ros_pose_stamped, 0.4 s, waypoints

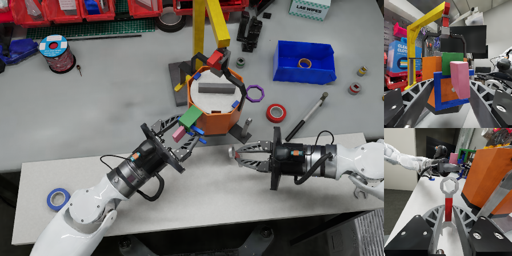R 382 -89 138, 27 91 -32, 96 -21 20, 13. L 451 21 192, 58 -79 21, -80 -59 -3, 48. Camera 94 51 899, 44 -4 -90, -8 -100 0
right_pose: {position: {x: 0.3820, y: -0.0888, z: 0.1377}, orientation: {x: -0.596, y: -0.552, z: -0.500, w: 0.299}}
right_gripper: {position: 0.0135}
left_pose: {position: {x: 0.4510, y: 0.0206, z: 0.1923}, orientation: {x: 0.555, y: -0.293, z: 0.700, w: 0.342}}
left_gripper: {position: 0.0482}

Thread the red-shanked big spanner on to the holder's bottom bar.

right_pose: {position: {x: 0.3752, y: -0.0489, z: 0.1276}, orientation: {x: -0.596, y: -0.458, z: -0.579, w: 0.316}}
right_gripper: {position: 0.0000}
left_pose: {position: {x: 0.4507, y: 0.0207, z: 0.1920}, orientation: {x: 0.555, y: -0.292, z: 0.700, w: 0.342}}
left_gripper: {position: 0.0471}
